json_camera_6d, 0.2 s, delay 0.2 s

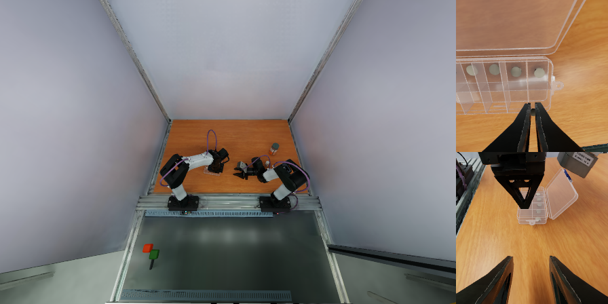R 53 142 967, -90 8 44, 17 -84 51, 36. L -79 142 985, 4 48 88, 98 15 -13, 5. Camera 967, 0 -50 -86
{"right": {"position": [0.053, 0.142, 0.967], "rotation": [-0.409, -0.536, -0.738, 0.174, -0.840, 0.514], "gripper": 0.036}, "left": {"position": [-0.079, 0.142, 0.985], "rotation": [0.194, -0.867, 0.460, 0.980, 0.153, -0.125], "gripper": 0.005}}

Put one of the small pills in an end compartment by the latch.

{"right": {"position": [0.053, 0.143, 0.967], "rotation": [-0.410, -0.537, -0.738, 0.175, -0.840, 0.514], "gripper": 0.036}, "left": {"position": [-0.073, 0.140, 0.983], "rotation": [0.183, -0.873, 0.452, 0.982, 0.139, -0.129], "gripper": 0.001}}
